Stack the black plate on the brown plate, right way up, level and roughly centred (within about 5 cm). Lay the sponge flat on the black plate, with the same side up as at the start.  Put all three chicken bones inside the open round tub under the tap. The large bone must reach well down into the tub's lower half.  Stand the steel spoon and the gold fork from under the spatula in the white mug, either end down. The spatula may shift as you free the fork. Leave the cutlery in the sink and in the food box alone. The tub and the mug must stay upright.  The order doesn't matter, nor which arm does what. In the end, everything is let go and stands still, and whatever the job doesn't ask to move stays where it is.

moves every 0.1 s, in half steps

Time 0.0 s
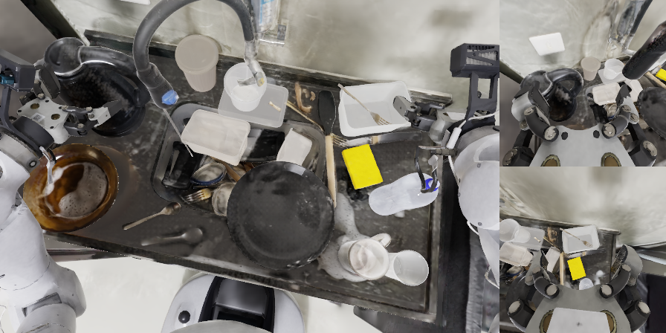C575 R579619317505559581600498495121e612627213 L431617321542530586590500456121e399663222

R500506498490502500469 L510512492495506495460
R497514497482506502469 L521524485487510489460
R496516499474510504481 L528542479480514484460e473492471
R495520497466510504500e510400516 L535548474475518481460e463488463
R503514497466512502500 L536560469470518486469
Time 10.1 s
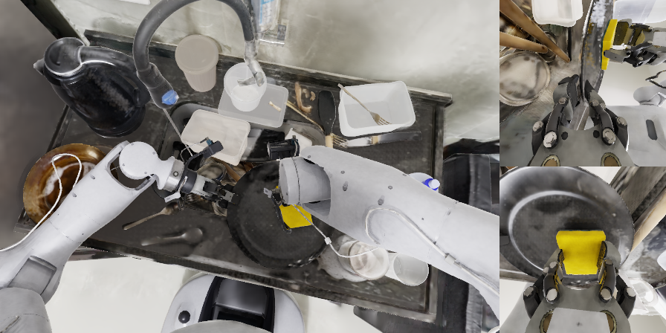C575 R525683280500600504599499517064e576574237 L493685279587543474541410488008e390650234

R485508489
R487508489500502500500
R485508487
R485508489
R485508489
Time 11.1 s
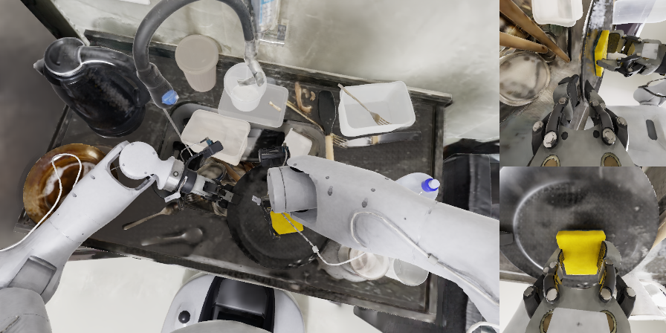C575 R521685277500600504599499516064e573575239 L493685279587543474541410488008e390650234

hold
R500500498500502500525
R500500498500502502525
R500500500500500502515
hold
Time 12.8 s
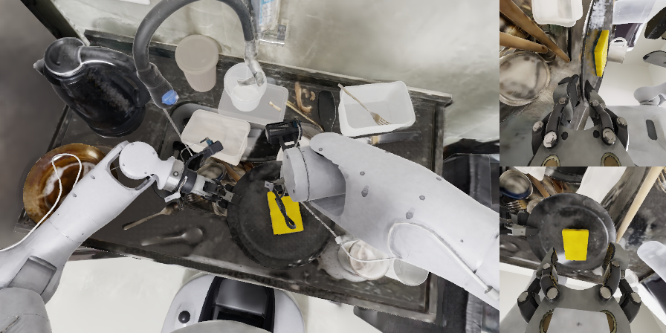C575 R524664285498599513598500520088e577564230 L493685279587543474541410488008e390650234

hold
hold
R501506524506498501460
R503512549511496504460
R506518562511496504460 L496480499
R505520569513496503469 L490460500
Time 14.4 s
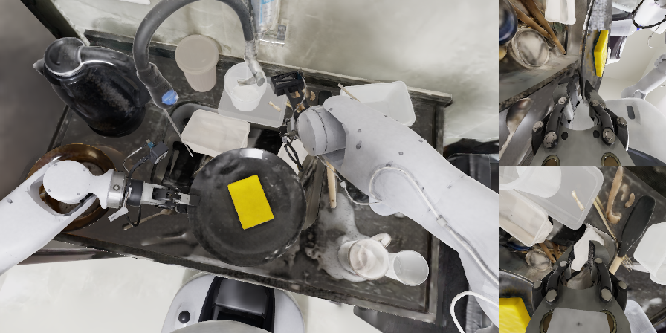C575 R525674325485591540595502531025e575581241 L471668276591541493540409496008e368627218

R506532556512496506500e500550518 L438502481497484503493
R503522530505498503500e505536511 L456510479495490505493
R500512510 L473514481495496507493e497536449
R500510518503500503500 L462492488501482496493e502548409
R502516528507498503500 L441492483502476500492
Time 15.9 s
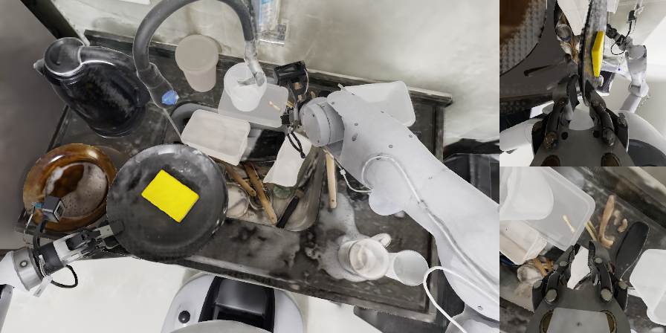C575 R526680337480586547594503534025e574591245 L430664261577542549535409523009e386624152

L459502483500476500491
L446500479500468500491
L430502479498460500491
L432500480498460500491e585502450
L435502484498462500491e585512460
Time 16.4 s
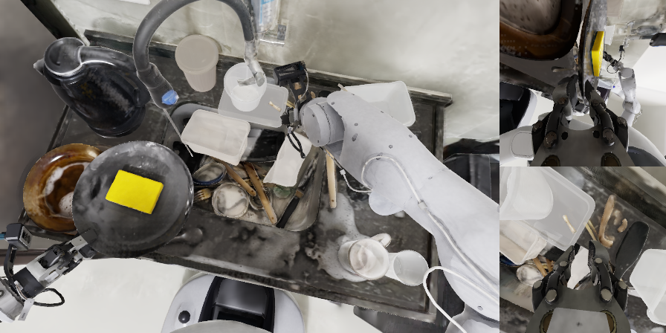C575 R526680337480586547594503534025e574591245 L415663257558542569527409533009e402622140

L434502488500462500491
L435502494500462500491
L438504496500462500491
L466502495500478500491e543516492
L471502498500480500491e538522497
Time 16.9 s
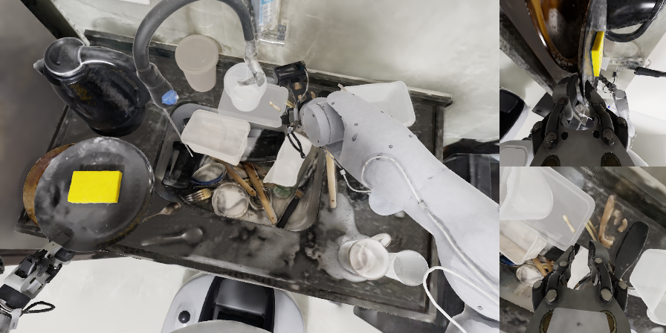C575 R526680337480586547594503534025e574591245 L401664256535543583516410540009e416624135

L464500506502476500491
L462504504500476500491
L482502502500488500491
L486500501500492502491
L482500502500490502491
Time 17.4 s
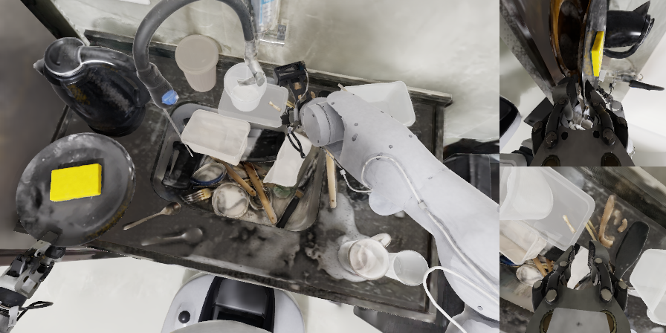C575 R526680337480586547594503534025e574591245 L394664257522543588510409541009e422627135

L480502502500488500491
L486502501500490500491
L490500500500492500491
L490500502500494500491
L488500503502492500491
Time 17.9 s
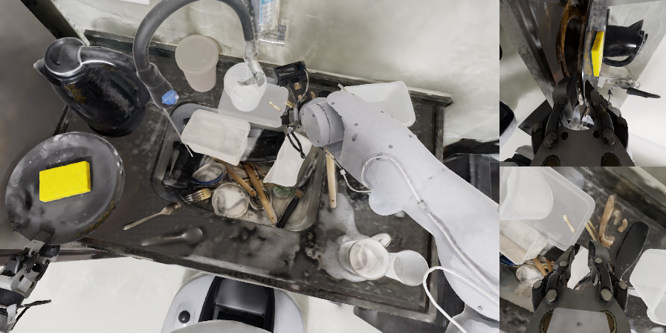C575 R526680337480586547594503534025e574591245 L391665257516543589507410542009e423628135

L488500503502492500491
L494502501
hold
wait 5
R494504508502494498500 L500510498
R489510513503490493500 L500520498
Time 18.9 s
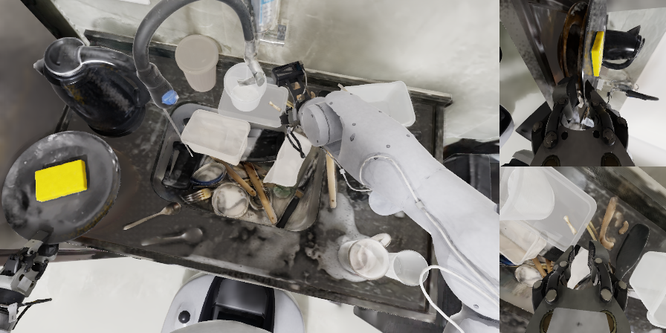C575 R525681338480586547593502536025e572592245 L389666257513542590505409542009e424629135

R485512516502488491500 L498526500
R483512516502488491500 L498526500
R486512518503488493500 L498526500
R487512515503488493500 L500526500
R494508512503494495500 L500518500
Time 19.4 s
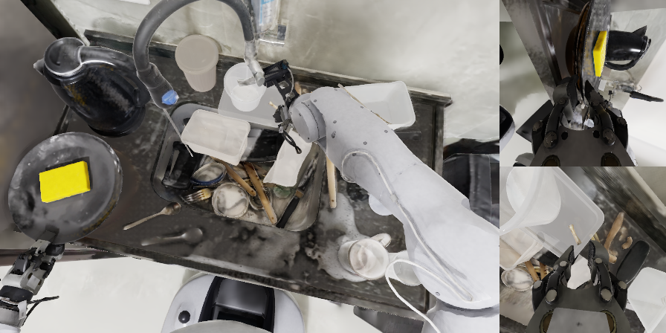C575 R522683341481586547589495546025e566595248 L389671258512542590505409541008e425631136

R494506508501494496500 L500508498
R494506510501494496500 L498504498
R494506510501494496500 L498504498e493488495
R494506508501494496500 L500504498e493486495
R494506510501494496500 L501504496
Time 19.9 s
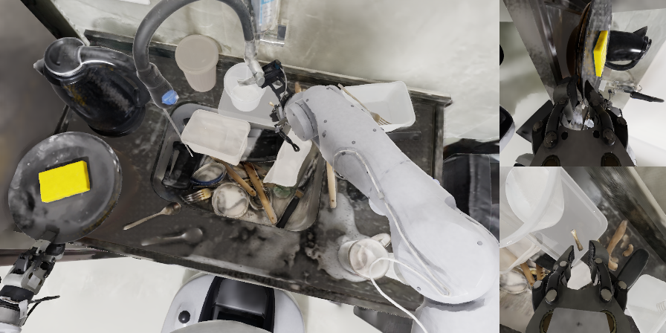C575 R519685343481586547585491551025e563597249 L389672258512541590505409541008e424630136

R494506510501494496500
R497504507
hold
hold
hold
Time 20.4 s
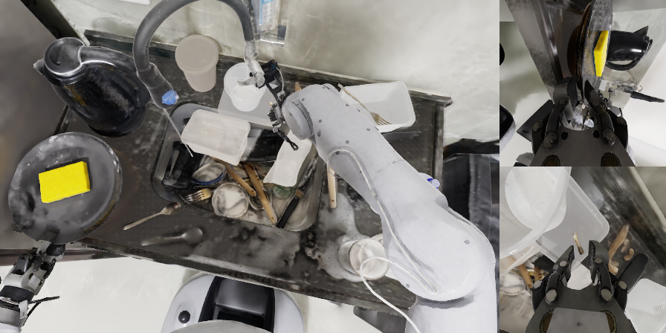C575 R519686344481586547584489553025e561599249 L389672257512542590505409542008e423630136

hold
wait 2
R500500500500500500476 L500500500500498500525
R500500500500500500476 L500500500500498500525
R500500500500500500488 L498502500498500500518
R500500500500500500493
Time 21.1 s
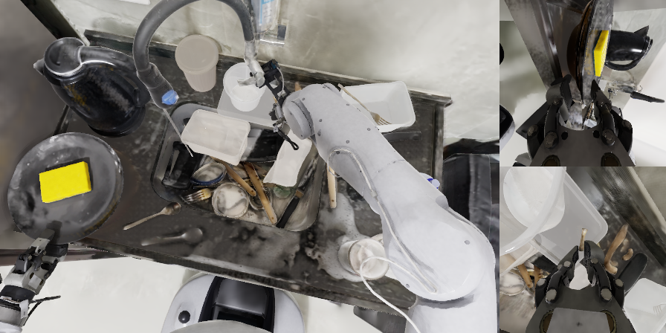C575 R519686344482586547584489553009e561599249 L389672258512542590505409542031e423630136

R500500500500500500493
R500500500500500500493
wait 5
R505494497503500505493 L498492484
R509488496507500511493 L497486470
R519484492509500512493 L497476460500502502500
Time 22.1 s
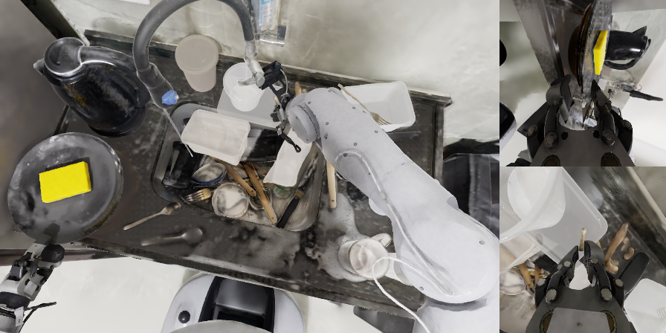C575 R520685343477584550584492553009e565597248 L388670254513542590505409542031e425627134

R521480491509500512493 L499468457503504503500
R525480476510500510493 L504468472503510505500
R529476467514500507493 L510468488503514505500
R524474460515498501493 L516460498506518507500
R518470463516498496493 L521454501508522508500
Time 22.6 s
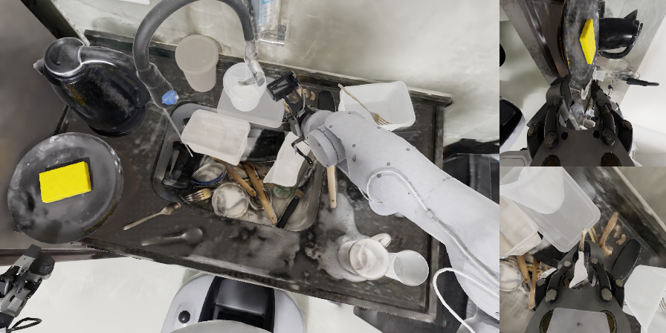C575 R525680337473576559584489553009e578590243 L390661249521539590515408536031e426622133

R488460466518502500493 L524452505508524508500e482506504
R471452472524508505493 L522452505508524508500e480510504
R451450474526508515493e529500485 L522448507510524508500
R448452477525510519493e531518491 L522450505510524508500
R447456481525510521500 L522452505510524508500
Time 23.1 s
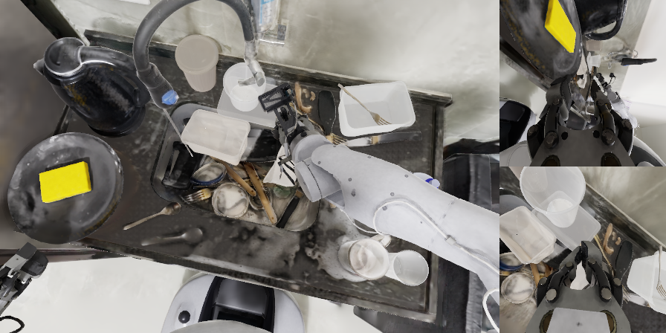C575 R518669332474560575589485543000e584587240 L396650250536534587527407526031e421622133

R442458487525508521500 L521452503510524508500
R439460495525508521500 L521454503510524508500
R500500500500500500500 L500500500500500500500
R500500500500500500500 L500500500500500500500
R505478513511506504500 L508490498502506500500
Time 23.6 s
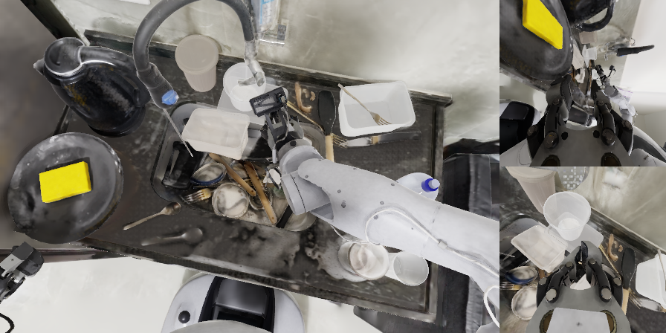C575 R511662332473546585592487537000e585592240 L399643251546532583533407517031e417621134

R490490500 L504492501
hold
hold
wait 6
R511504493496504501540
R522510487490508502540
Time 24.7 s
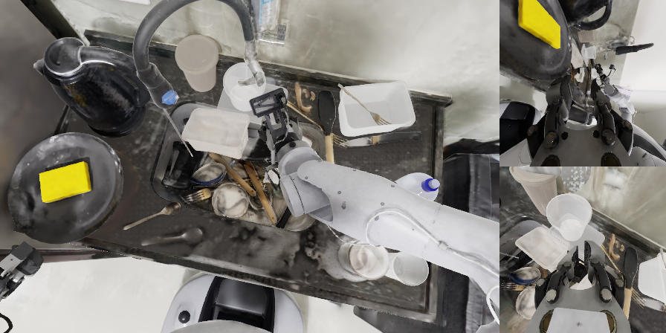C575 R510662331472546585593489536011e585592240 L399642251546531583533407517031e416621134

R535516482486512503540
R537516483486514503530
R533514484488512503518
R517506492494506501507
R515504493494504501500
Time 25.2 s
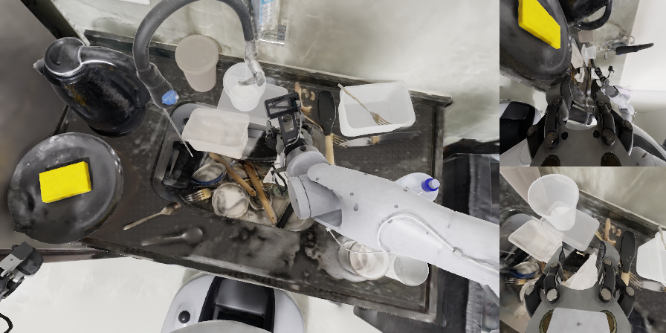C575 R518666327479554581596495528060e589593238 L399642251546531583533407517031e416621134

R519506492492506502500
R519506494494506501500
R515504495496506501500
R513506493494504501500
R513506493494504501500
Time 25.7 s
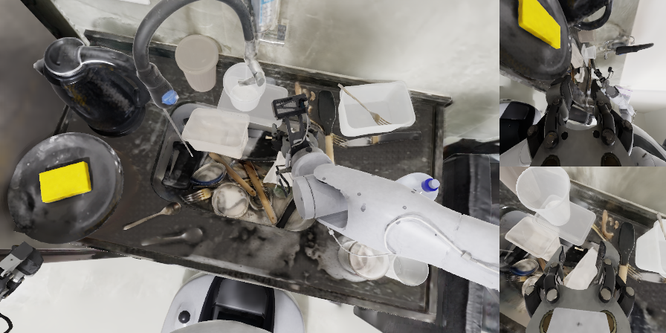C575 R521667325482558580597498524060e591592237 L399642251546531583533407517031e416621134

R515504493496504501500
R511504495496504501500e498486498
R508502498e494486499
hold
hold
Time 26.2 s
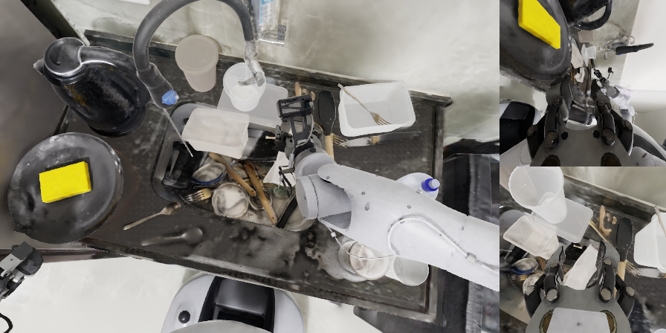C575 R524668324483560578598500521060e591591236 L399642251546531583533407517031e415621135

hold
hold
R504502520498496498472 L519504522502506508486
R510506537498494498472 L539508545505512515486
R520504551497494497483 L552504556508518517492
R520508551495494497500 L550504556508518517500
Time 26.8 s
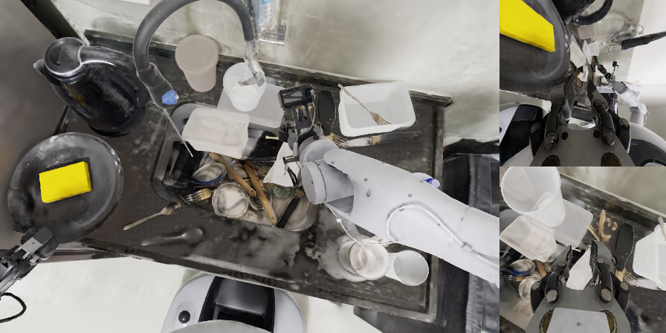C575 R524670329479562576597500526033e590590237 L405644258549534580542410512018e410623137

R521506555497494497500 L550504556508516517500
R515504538 L535500537505512511500
R516510535495496497500 L535500537505512511500
R514514542493492497500 L540506550507514515500
R523514554495494497500 L554504556509518514500
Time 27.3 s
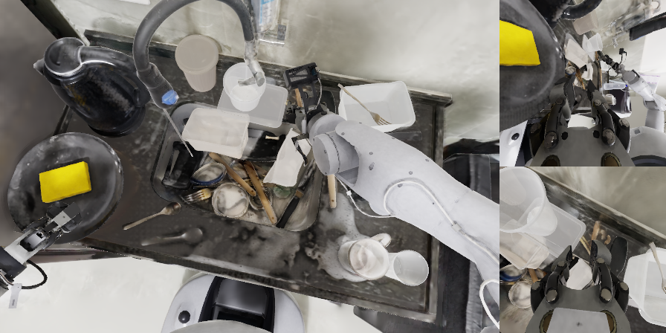C575 R528671341476565572595500532033e585591240 L415646270554538575555417502018e397627145

R515512538e488524511 L537500537506512509500
R514514534497496497500e489528513 L537500537507514511500
R511520539496492499500 L542506548507516515500e448524561
R519520549495494497500 L549504555508518517500e443524574
R513516532 L531498538506510509500
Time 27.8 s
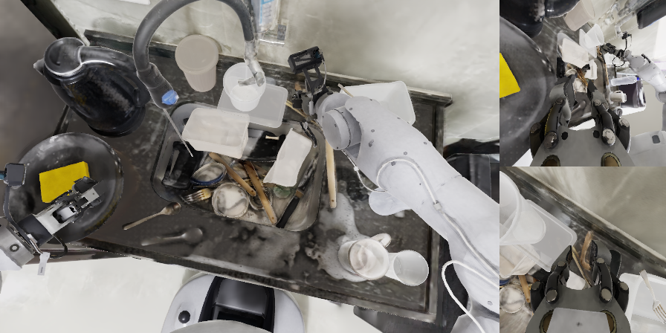C575 R531674351472568568592500538033e580597244 L426648281558541570565425490018e383631159

R509514523498498498500 L536502533508512510500
R507516521496496499500 L548512538510516518500
R511516522497498497500 L551508536508516519500
R505510513 L556510528509516521500
R500506502 L563514527512518524500
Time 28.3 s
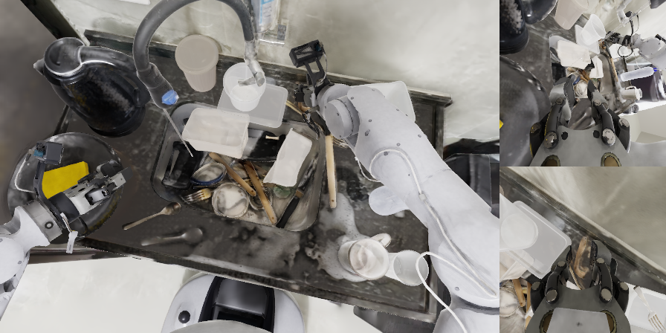C575 R533676357472569566592499540033e576601246 L436650290560546566574436477018e373630174

R502504500 L553510517508514519500
R502504500 L553512509508514519500
R502504500 L564516510512516524500
R502504498 L552512505508514519500
L552512505508516519500e483476569
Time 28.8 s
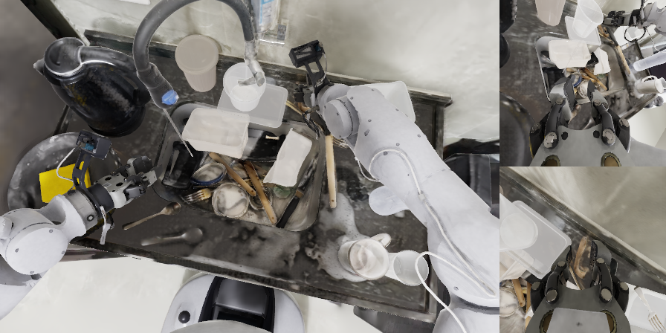C575 R533676357472569566592499540033e576601246 L451655293558553562581455462018e365621193

L562516511510518524500e483458596
L552510505508514517500
L550510505508516519500
L561516509510518524500
L549512507508516519500
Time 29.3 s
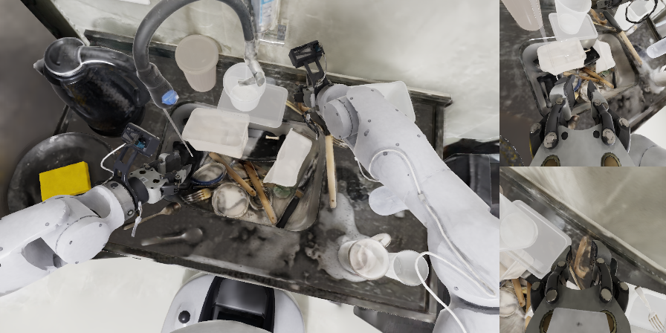C575 R533677356472569566592499540033e576601246 L466659295556559558581473448018e365603219

L544518506507516521500
L558520510510518524500
L548518504507518521500
L548518504506518519500
L558520512509520523500
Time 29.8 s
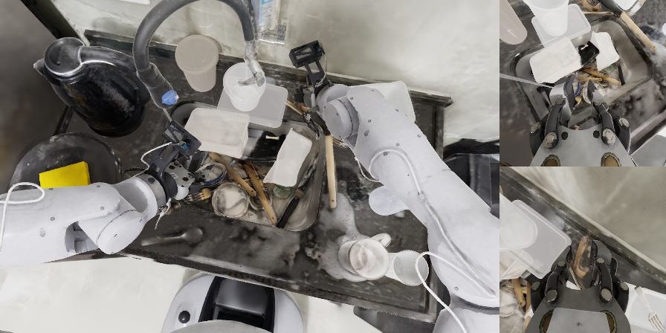C575 R533677356472570566592499540033e576601246 L478663297553566554576492435018e379581243

L548514505506518517500
L547518510506518519500
L555526516510522524500
L560530519514528524500
L554534523514528524500
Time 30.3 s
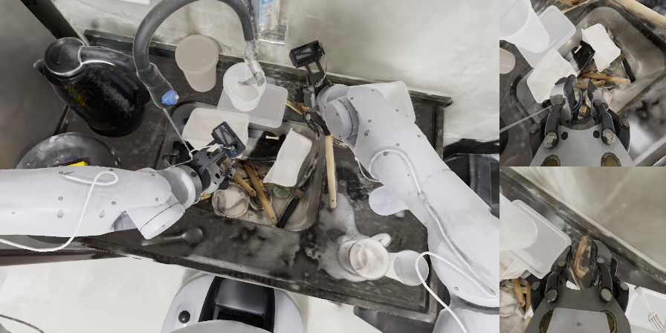C575 R533677356472570566592499540033e576601246 L492670301550572549561512421018e400574258

L545538525514528524500
L543536525515528523500
L537540529515528523500
L537540529514528524500
L533540529514528524500
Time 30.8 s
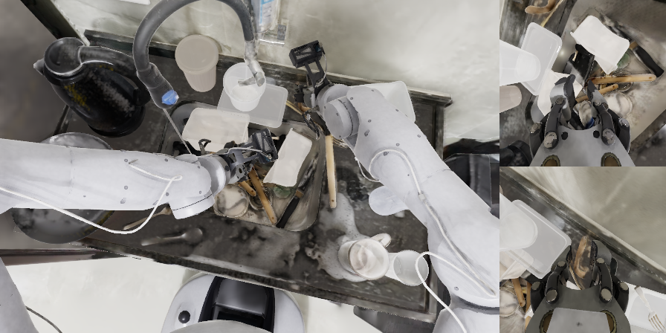C575 R533677356472570566592499540033e576601246 L501679307547575547536532412018e418573265

L537538529515530521500
L518524518509516512500
L516520517507512511500
L521524520507518513500
L522524518509518512500
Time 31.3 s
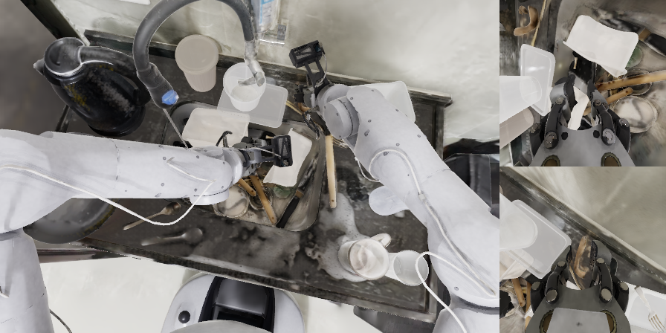C575 R533677356472570566592499540033e576601246 L508686312545578544514543411018e432575268

L511514512506510507500
L510512508504508507500
L511512512506510507500
L512512508503510505500
L508510506503506505500
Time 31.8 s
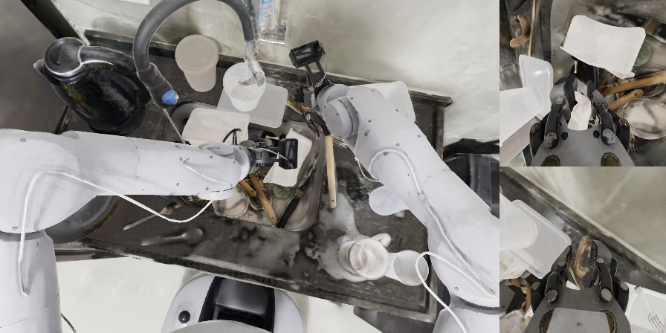C575 R533677356472570566592499540033e576601246 L512690314544579544502548412018e438577269

L508506508503506505500
L508508506503506503500
L506508509503506503500
L508508506503506505500
L505504505
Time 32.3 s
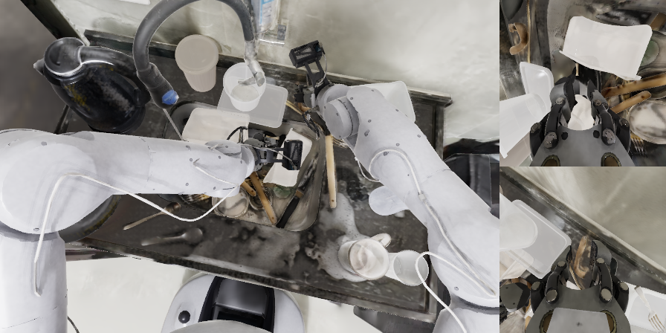C575 R533677356472570566592499540033e576601246 L513691316543579543496550413018e441578269

hold
hold
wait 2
L505516515
L510532526
L511546530
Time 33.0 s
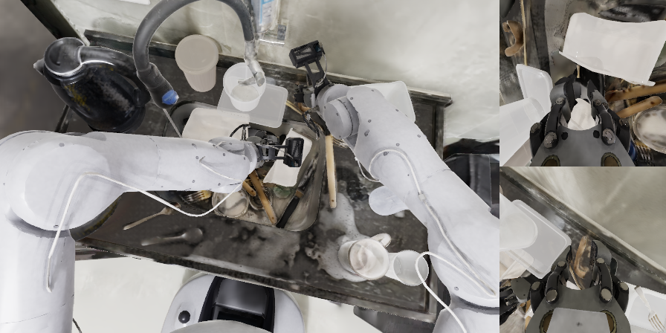C575 R533677356472570566592499540033e576601246 L515696320542579544495550414018e444583270

L512546528
L508530519
L507524515
L505526515
L505526511
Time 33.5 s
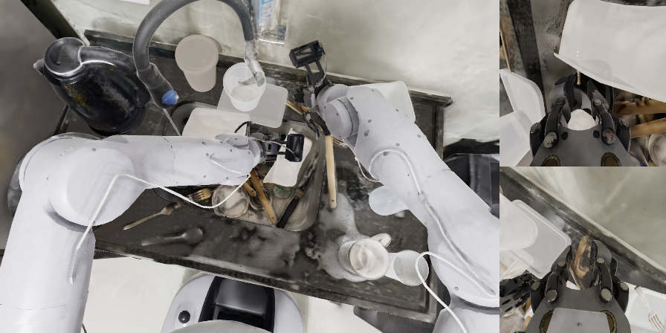C575 R533677356472570566592499540033e576601246 L517704325542579544495550414018e447591271

L503516505
L503512505
L503512505e518506498
L503514505e520506496
L501512506
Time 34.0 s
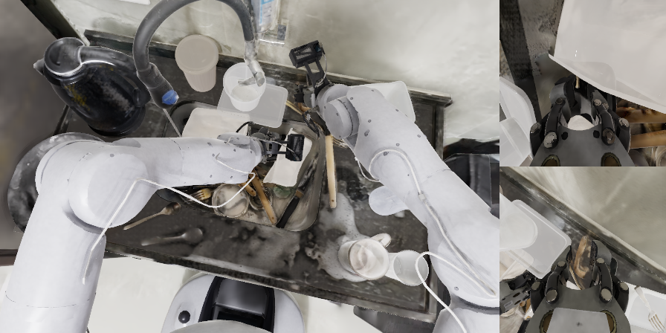C575 R533677356472570566592499540033e576601246 L517707326542579544495550414018e450594271

L501510506
L503512503
L503510503
L500506502
Le510498498
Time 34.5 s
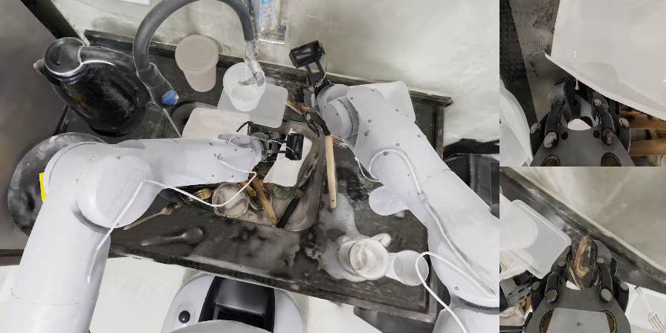C575 R533677356472570566592499540033e576601246 L518709327542579544496550413018e451596271

Le510496498
hold
L502494502
L502496502
hold
